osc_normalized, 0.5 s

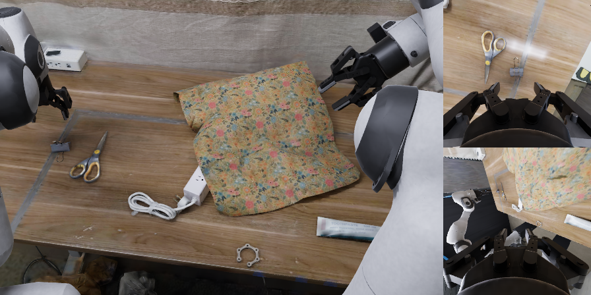R 547 -242 353, -28 74 -61, -14 -66 -73, 45. L 620 493 121, 0 0 -100, -25 97 0, 80. Camera -157 -96 953, 66 9 -75, 13 -99 0

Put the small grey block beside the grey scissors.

[0.000, 0.000, 0.000, 0.000, 0.000, 0.000, -0.06, -0.001, 0.002, 0.001, 0.000, 0.000, 0.000, -0.88]
